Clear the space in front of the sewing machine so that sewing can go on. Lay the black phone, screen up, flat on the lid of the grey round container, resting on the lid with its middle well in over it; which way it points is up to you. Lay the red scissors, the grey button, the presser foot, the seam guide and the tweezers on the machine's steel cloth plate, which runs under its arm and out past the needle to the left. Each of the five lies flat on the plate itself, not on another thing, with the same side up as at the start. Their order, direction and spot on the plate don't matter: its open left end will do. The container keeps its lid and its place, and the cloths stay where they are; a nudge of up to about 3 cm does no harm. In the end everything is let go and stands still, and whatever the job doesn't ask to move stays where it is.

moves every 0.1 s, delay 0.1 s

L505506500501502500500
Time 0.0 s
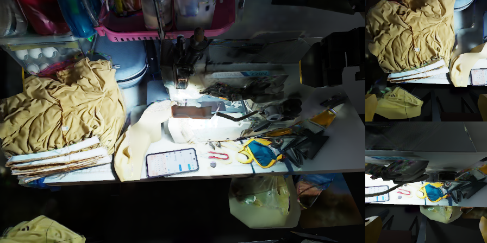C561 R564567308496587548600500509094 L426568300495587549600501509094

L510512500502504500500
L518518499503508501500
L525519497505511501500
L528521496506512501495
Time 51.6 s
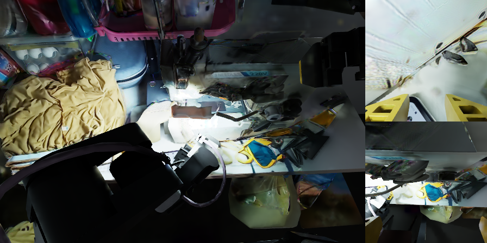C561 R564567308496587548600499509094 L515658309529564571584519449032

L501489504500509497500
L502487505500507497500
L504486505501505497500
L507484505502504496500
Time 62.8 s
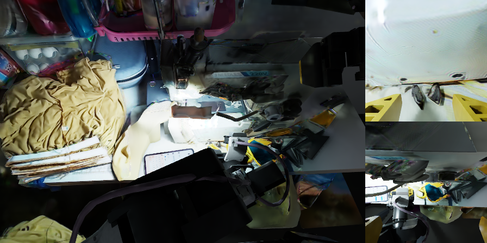C561 R564567308496587548600499509094 L532655313485547587598518507047

hold
hold
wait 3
L497502498499498497500
L493503497498496494500
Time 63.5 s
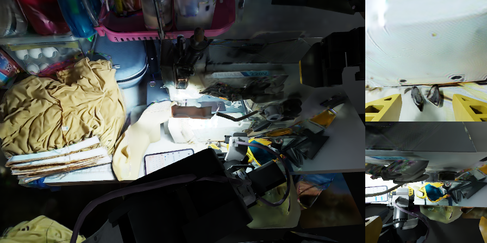C561 R564567308496587548600499509094 L533655313485546587598517508047

L489506495497494491495
L485508494496493489495
L482511493495493489494
L481511494495494490494
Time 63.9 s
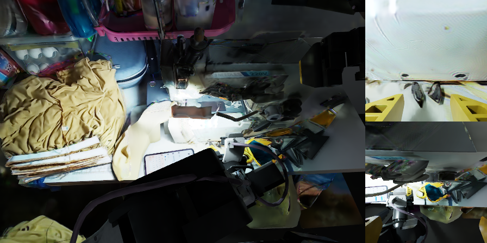C561 R564567308496587548600499509094 L531657312484548586599509513042

L486506496496496492494
L490504498497497493500
L492503500498497495500
L492503501498497496500
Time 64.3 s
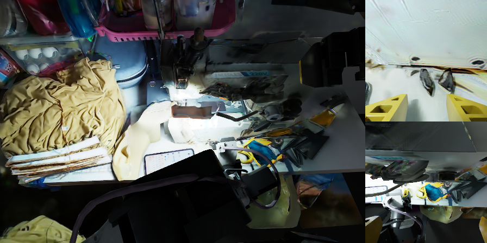C561 R564567308496587548600499509094 L529661310485552584599502516035

L492506501498498497500
L492508502
L491511501
L489512500497499502500
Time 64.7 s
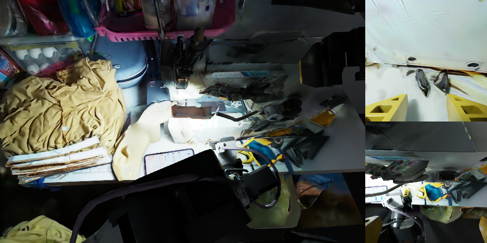C561 R564567308496587548600499509094 L530660311487551585599498517035

L488511500497499502500
L489508501
L490506501
L489507501498499501500
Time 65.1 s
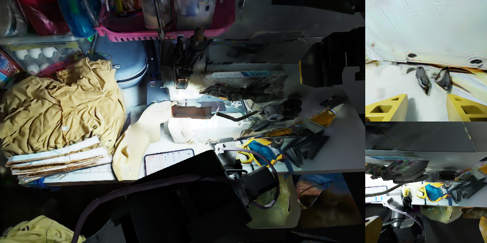C561 R564567308496587548600499509094 L530662311486552585599498517035

L489506501498499501500
L489506501498499502500
L492504501
L496502500
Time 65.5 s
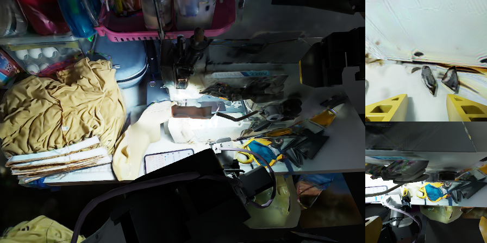C561 R564567308496587548600499509094 L528663311486552584598499518035

L497502500
L497502499
L497502499
L497502500
L498502500
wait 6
L499501501
L499501503
L499501504
L499501505
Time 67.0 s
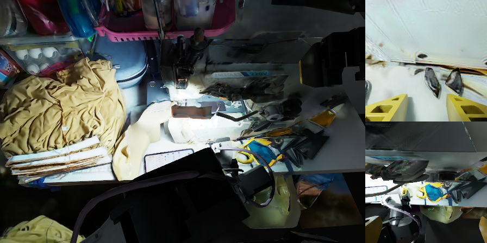C561 R564567308496587548600499509094 L527663311484552584598500518035

L499501504499500500495
L499501504499501499495
L498500503499501499494
L498500503
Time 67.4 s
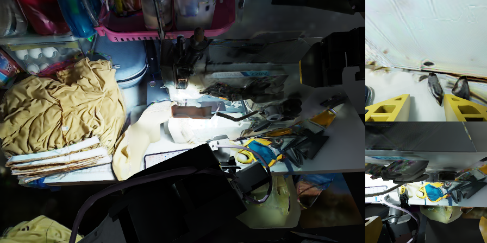C561 R564567308496587548600499509094 L525663313484552584598500519029

L498500503
L499500503
L499500503
L499500504
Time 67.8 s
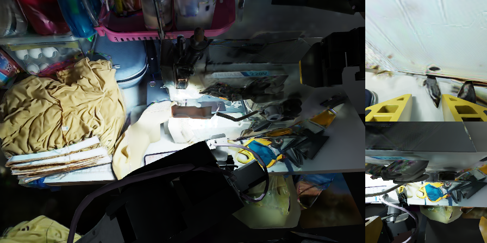C561 R564567308496587548600499509094 L524663314484552584598500519027

L499500504
L499500505
L500500505499501500495
L500500505499501500495
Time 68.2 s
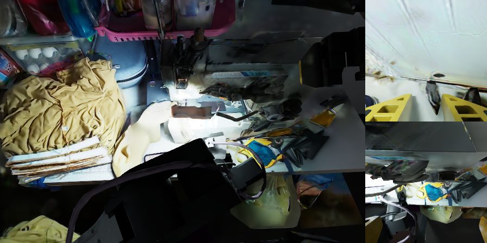C561 R564567308496587548600499509094 L523663315483552584598500519026

L502500503
L503500501
L504500500
L504500500
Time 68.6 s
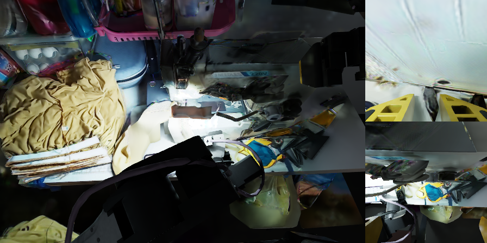C561 R564567308496587548600499509094 L522663316483552584598500520022

L504500500
L504500500
L504500500
L504500500
L504500500
L504500500
L503500500
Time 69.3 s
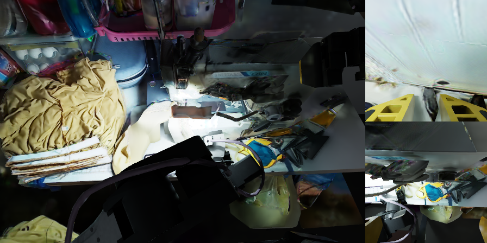C561 R564567308496587548600499509094 L522663316483552584598501519022

L503500500
L503500500
L503500499500501499495
L503500499500501499495
L502500499500501500494
L502500499500500500494
L501500499500500500494
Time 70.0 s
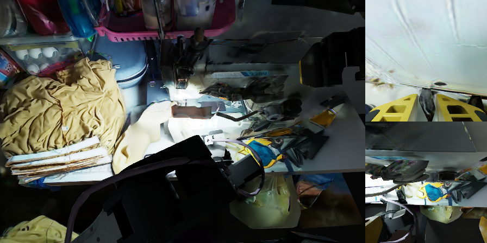C561 R564567308496587548600499509094 L523663317484552584598500519015

L501500499500500499495
L501500499500500499495
L501500499500500500495
L502499496500500500507
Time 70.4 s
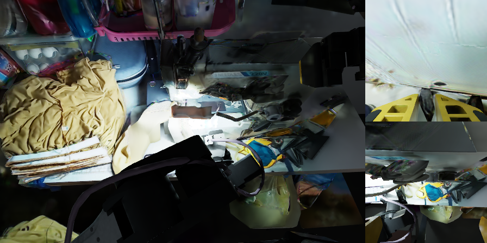C561 R564567308496587548600499509094 L523663317484552584598500519014

L502499494
L503497491
L504496489
L503491488
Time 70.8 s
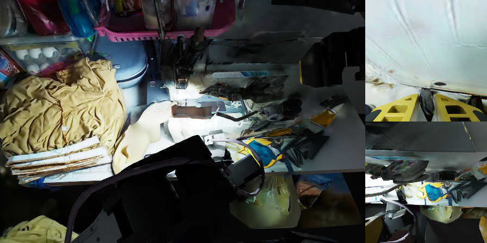C561 R564567308496587548600499509094 L522663316484553583598500519014

L504487486
L506479486
L508471487502500497500
L509473491504500496500
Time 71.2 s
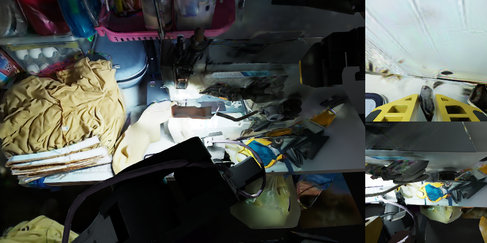C561 R564567308496587548600499509094 L521663313483556581598504518014

L510474497506499495500
L509474501508498496500
L509474501508498496500
L509474501508498497500
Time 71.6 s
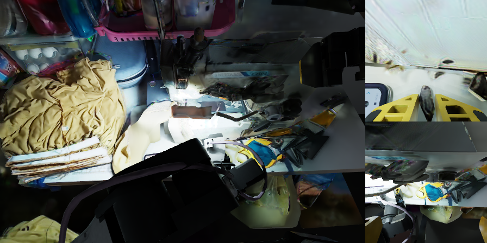C561 R564567308496587548600499509094 L521663311484559579598504517014

L508474501508499497500
L508475503509499497500
L504480504508498498500
L499488504506498500500
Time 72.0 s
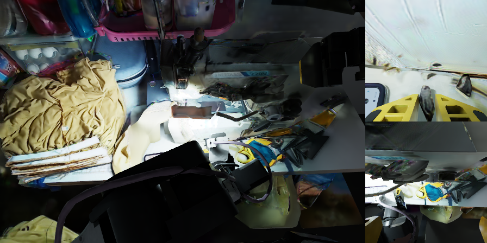C561 R564567308496587548600499509094 L524658311486556581599501517014

L498495503503498501500
L499498502
hold
hold
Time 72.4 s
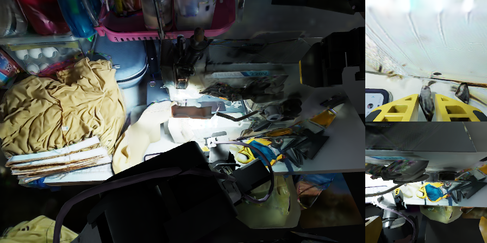C561 R564567308496587548600499509094 L523656312484553583598500519014

hold
hold
hold
L502500500
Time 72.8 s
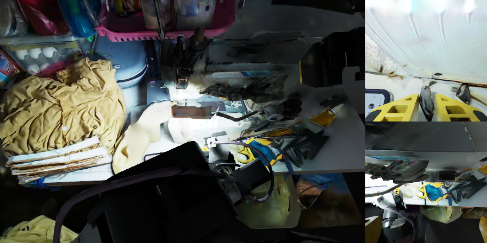C561 R564567308496587548600499509094 L523656312484553583598501519014

L502500501
L502500501
hold
hold
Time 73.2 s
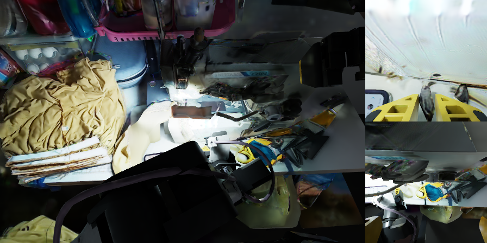C561 R564567308496587548600499509094 L523656312484553583598500519014

hold
L500502499
L494498497500505500500
L488494495501509501500
L474488490501515504500
L466482489501521508500
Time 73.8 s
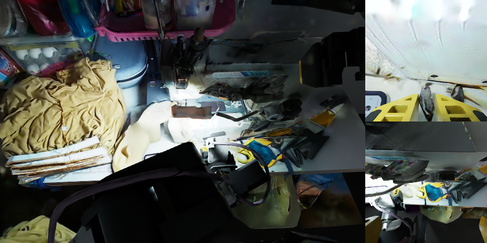C561 R564567308496587548600499509094 L523654311491551586599494514014

L461480489501525511500
L458482491501527513500
L458486491501528515500
L461488491501530515500
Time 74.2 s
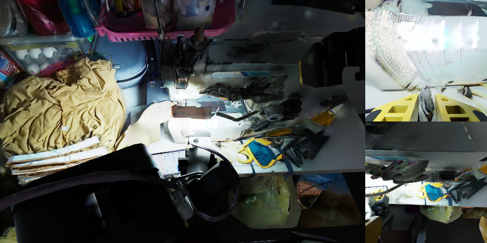C561 R564567308496587548600499509094 L512644309510545589599492493014

L464488492501531514500
L467487492502532512500
L471487493503534510500
L475486494503535508500
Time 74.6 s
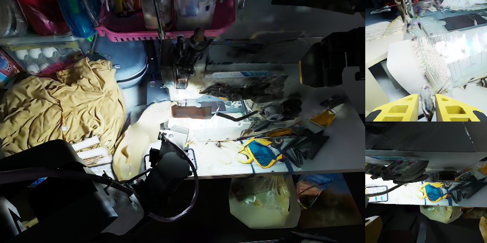C561 R564567308496587548600499509094 L497635310529542586595501467014

L479486496504536507500
L483483496505538505500
L487485499504539504500
L490484502504540503500
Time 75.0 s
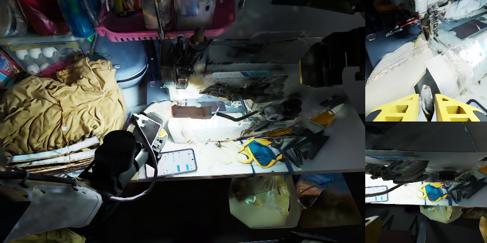C561 R564567308496587548600499509094 L486630314544542579586506449014

L498479513505540501500
L502472522508539500500
L508476514509531499500
L507487514508527500500
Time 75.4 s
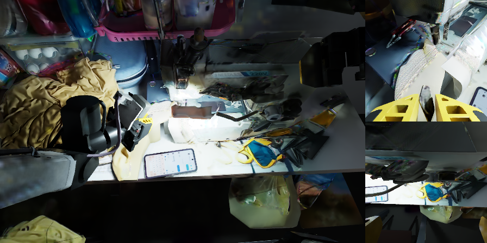C561 R564567308496587548600499509094 L480625323564544563568507427014

L505497517504524501500
L500499528503522501500
L499497533505521501500
L500500533506521501500
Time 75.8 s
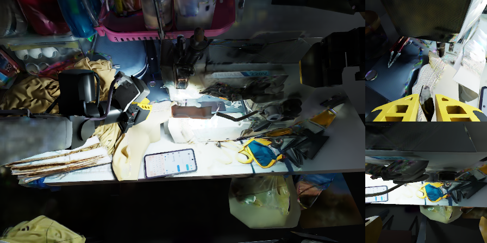C561 R564567308496587548600499509094 L480623331574546549552508415014

L500503534507520502500
L501508532507519501500
L501511531507517501500
L501510519506513499500
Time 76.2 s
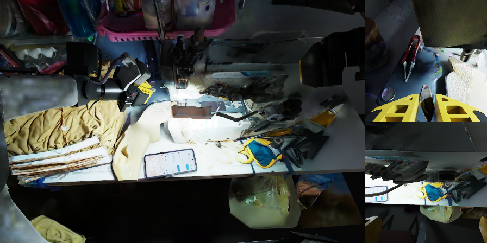C561 R564567308496587548600499509094 L480624344579549537537510408014

L500512515505511498500
L500513513503509498500
L500513511503508498500
L500515508502506497500
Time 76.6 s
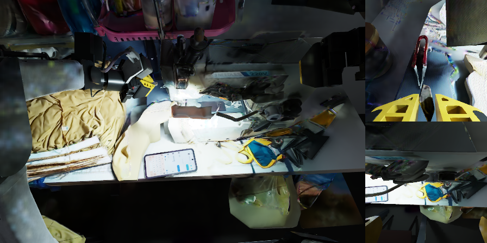C561 R564567308496587548600499509094 L481627351580550532529514405014

L500515506501506497500
L500515504500505496500
L500516502500504496500
L501515500499504496500
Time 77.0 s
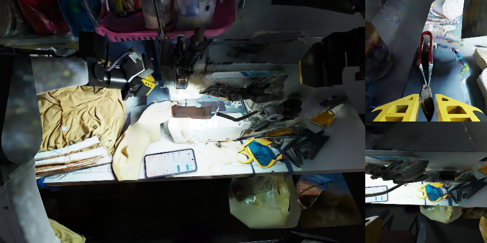C561 R564567308496587548600499509094 L481630353581551531526516405014

L501514500500504496500
L502514500500504496500
L502515498500503496500
L502513498500503496500
